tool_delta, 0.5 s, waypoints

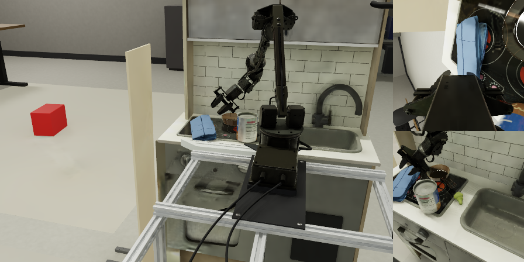R 67 366 1134, -75 66 -8, 66 75 3, 26. Camera 451, 0 37 93, 100 0 0

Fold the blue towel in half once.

R495455471471500499501
